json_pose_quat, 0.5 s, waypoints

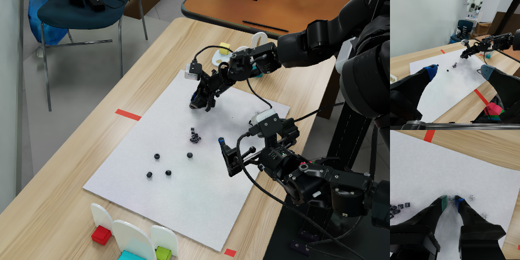R 431 -115 18, 62 19 -77, 29 -96 0, 13. L 215 114 220, 80 -57 -20, -57 -82 8, 95. Camera 58 711 870, 28 -63 -73, -91 -40 0
{"right": {"position": [0.431, -0.115, 0.018], "rotation": [0.052, -0.930, -0.136, -0.339], "gripper": 0.013}, "left": {"position": [0.215, 0.114, 0.220], "rotation": [0.219, 0.746, -0.207, 0.594], "gripper": 0.095}}

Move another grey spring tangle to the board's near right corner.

{"right": {"position": [0.432, -0.107, 0.045], "rotation": [0.056, -0.928, -0.144, -0.339], "gripper": 0.000}}
